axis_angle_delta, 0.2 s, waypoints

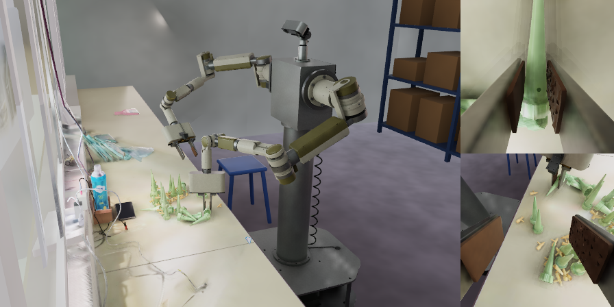R 470 -198 180, -20 74 -64, 96 27 1, 62. L 467 80 23, 3 11 -99, -94 35 1, 18. Camera 941 1679 888, -32 -88 -34, -94 34 0

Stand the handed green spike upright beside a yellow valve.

right position: 0.0 1.3 -0.2; rotation: 0.98 0.10 -0.14 4.1; gripper: 6.2
left position: 0.3 -0.3 3.0; rotation: -0.93 0.29 0.21 3.1; gripper: 1.1
